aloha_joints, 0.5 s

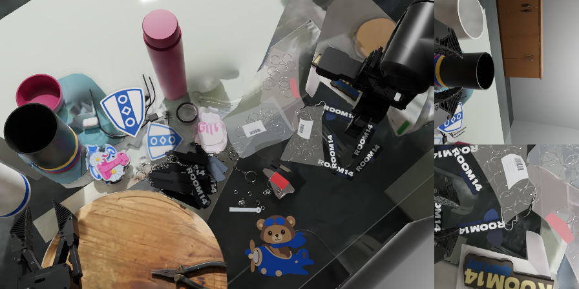R joints -2 -51 23 -98 -41 74 6, 260 -407 25, -1 -1 -100, 40 -92 0, 30. L joints 21 18 -3 -103 12 -1 -13, 460 196 192, 91 -34 -24, -35 -94 1, 42. Camera 183 33 976, 22 -17 -96, -61 -79 0
[0.371, 0.318, -0.055, -1.799, 0.216, -0.015, -0.224, 0.45, -0.033, -0.898, 0.409, -1.713, -0.709, 1.296, 0.108, 0.32]

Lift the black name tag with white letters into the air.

[0.371, 0.318, -0.055, -1.799, 0.216, -0.015, -0.224, 0.44, -0.079, -0.940, 0.499, -1.705, -0.652, 1.239, 0.189, 0.10]
